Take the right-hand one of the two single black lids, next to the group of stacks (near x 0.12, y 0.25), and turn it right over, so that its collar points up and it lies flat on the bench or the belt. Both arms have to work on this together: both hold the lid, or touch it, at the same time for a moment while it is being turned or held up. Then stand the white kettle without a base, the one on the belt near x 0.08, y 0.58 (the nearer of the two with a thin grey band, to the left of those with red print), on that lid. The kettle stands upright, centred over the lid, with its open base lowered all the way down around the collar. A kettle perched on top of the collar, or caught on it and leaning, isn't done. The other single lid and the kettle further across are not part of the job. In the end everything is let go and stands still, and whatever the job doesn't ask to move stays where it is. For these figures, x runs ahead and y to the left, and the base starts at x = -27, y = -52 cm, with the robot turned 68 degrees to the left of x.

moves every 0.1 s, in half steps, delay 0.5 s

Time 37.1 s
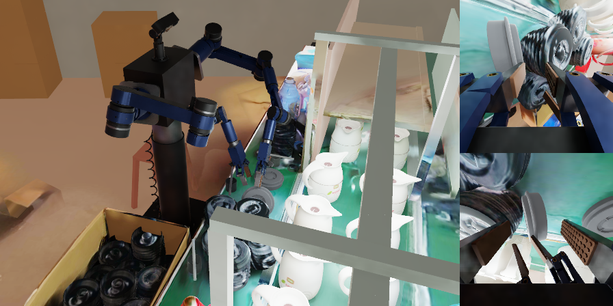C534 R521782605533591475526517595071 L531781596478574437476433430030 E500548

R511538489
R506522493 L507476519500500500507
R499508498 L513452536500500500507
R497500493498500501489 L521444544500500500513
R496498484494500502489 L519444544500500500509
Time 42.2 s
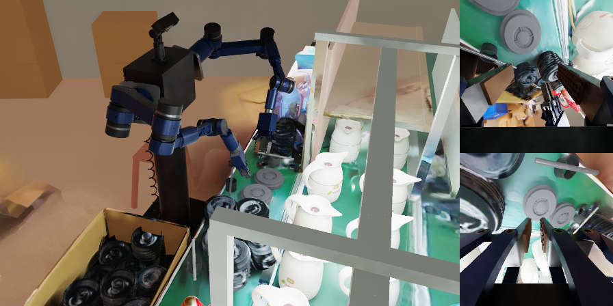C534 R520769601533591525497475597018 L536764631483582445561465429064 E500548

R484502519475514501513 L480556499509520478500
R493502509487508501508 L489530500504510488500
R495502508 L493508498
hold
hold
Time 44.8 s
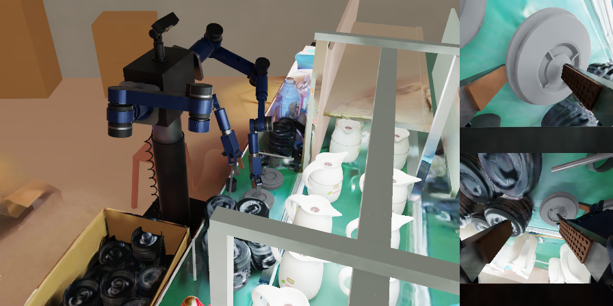C534 R513769605531590470528522594068 L533814619508592461518460410073 E500548

L504500500500510500500
L507500502500522500500
L510500503500532500500
L514500503500540500500
L516500503500542500500
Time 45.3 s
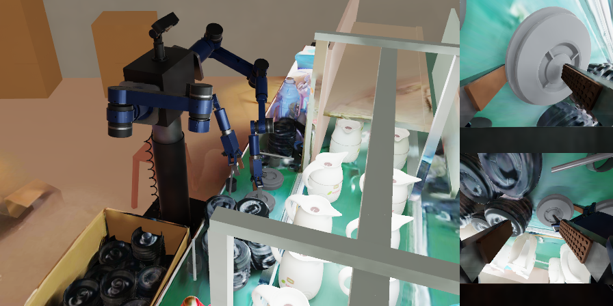C534 R513769605531590470528522594068 L534814616508592461518460410073 E500548

L516500503501542502500
L511500502493532503496
L508500499485522506500
L504502499485512506495
L499502492485500506495
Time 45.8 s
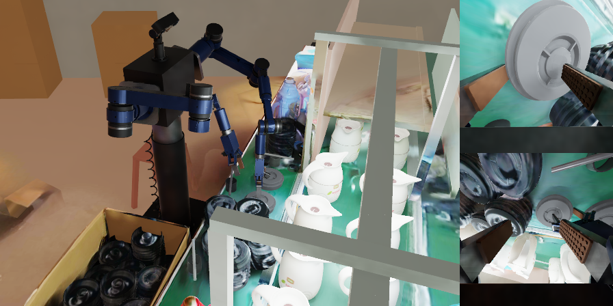C534 R513769605531590470528522594068 L535813616496592460490460409073 E500548

L494502485491498504495
L490502480497498503500
L490500478
L493502481
L496492491496502501500
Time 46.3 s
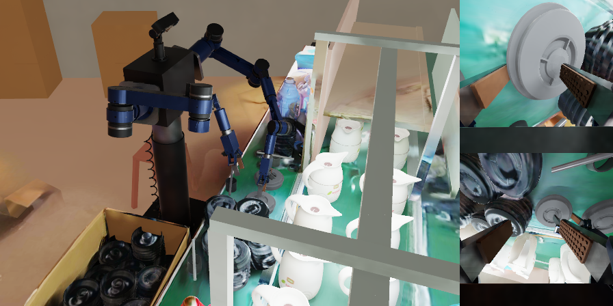C534 R513769605531590470528522593068 L537813615484587453471451418068 E500548

L500482500
L503480507496500501495
L502480506494500500495
L504480505494498502495
L502478506496500501495
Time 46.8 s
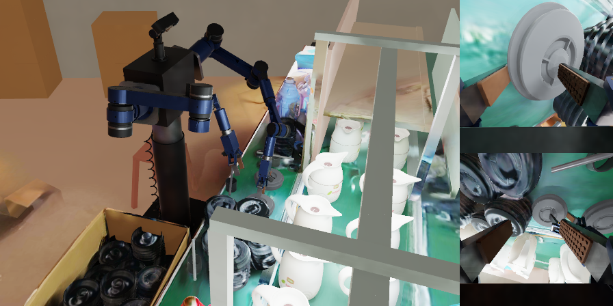C534 R513769605531590470528522594068 L535813611482585450473447419064 E500548

L501472504494500502495
L501468502494500502495
L500466500494500502495
L501464497493500503495
L499460492493500503495
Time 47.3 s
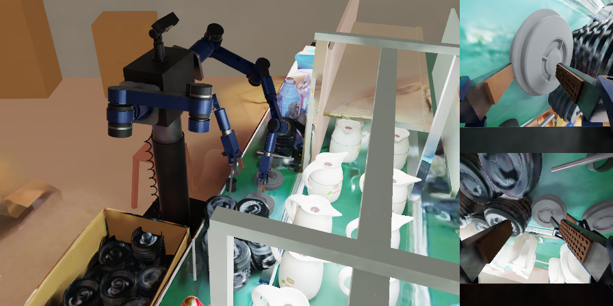C534 R513769605531590470528522594068 L536808612481583447474444422059 E500548

L497458486494500500495
L494460479494500500495
L491462476496500501495
L489466470496500501495
L489468466496500501495
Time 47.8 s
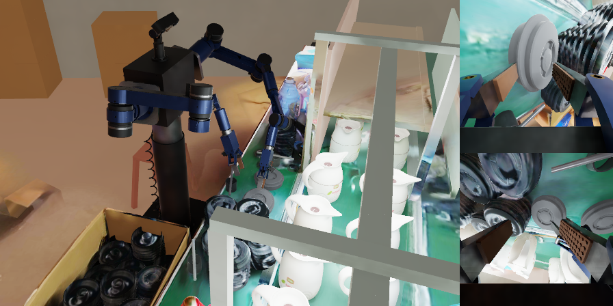C534 R513769605531590470528522594068 L536798612479579442475438425050 E500548

L486474463496500501495
L487476460498500501495
L487482464498500501495
L487486466497500499495
L489488470500500500495
